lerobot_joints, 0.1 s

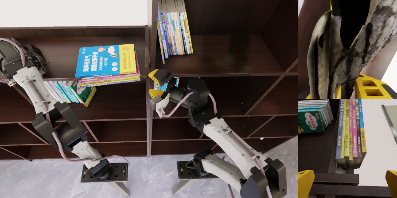R joints 25 52 38 12 -33 -91, 258 -2 29, 53 85 -2, 2 1 100, 94. L joints 40 96 100 -44 13 -90, 384 494 21, 72 32 -62, 48 41 78, 11. Camera -166 19 549, 56 -1 -83, -3 -100 0
{"right_j1.pos": 24.8, "right_j2.pos": 52.5, "right_j3.pos": 38.3, "right_j4.pos": 12.2, "right_j5.pos": -32.5, "right_j6.pos": -90.6, "right_grip.pos": 100, "left_j1.pos": 39.7, "left_j2.pos": 95.6, "left_j3.pos": 100.4, "left_j4.pos": -43.9, "left_j5.pos": 12.9, "left_j6.pos": -90.4, "left_grip.pos": 11}

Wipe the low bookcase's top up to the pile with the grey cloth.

{"right_j1.pos": 24.8, "right_j2.pos": 52.5, "right_j3.pos": 38.3, "right_j4.pos": 12.2, "right_j5.pos": -32.5, "right_j6.pos": -90.6, "right_grip.pos": 100, "left_j1.pos": 37.4, "left_j2.pos": 91.6, "left_j3.pos": 96.2, "left_j4.pos": -47.3, "left_j5.pos": 22.5, "left_j6.pos": -83.6, "left_grip.pos": 5}
